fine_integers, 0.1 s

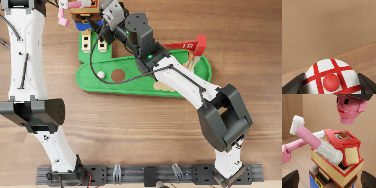R 474 155 283, 68 73 -8, 73 -68 8, 70. L 565 212 367, 80 -30 -51, -36 -93 -1, 59. Camera 32 22 907, 28 1 -96, -1 -100 -1
47412,15457,28302,-18061,-8697,-17239,6977,56481,21151,36660,25502,-4750,14480,5940

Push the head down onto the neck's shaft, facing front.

47427,15434,28280,-18061,-8697,-17239,7019,56297,21078,36871,25453,-4786,14463,4677
